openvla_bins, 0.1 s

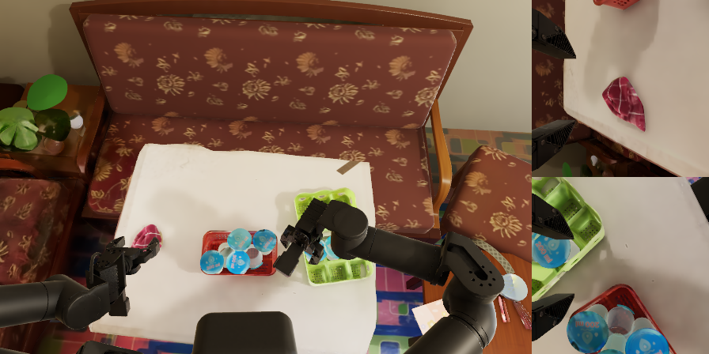R 91 213 1120, -3 47 88, -82 -51 25, 75. L -358 181 1115, 1 -23 97, -100 -2 0, 85. Camera 1220, 0 -45 -90

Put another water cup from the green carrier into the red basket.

134 127 128 129 128 127 176 128 128 128 128 128 128 201
